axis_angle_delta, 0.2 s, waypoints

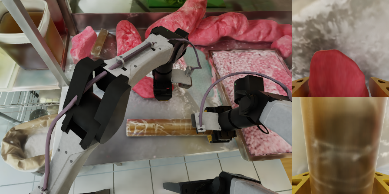R 200 -259 28, 14 16 -98, 99 -4 13, 58. L 363 -120 28, -1 -14 -99, -99 12 0, 64. Camera 58 5 561, 45 -9 -89, -10 -99 5

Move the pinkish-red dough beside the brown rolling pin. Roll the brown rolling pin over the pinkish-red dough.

right position: 0.3 0.4 -0.4; rotation: 0.16 -0.16 0.97 2.2; gripper: 1.8
left position: -0.9 -0.8 -1.5; rotation: -0.16 0.58 -0.80 1.8; gripper: 9.4
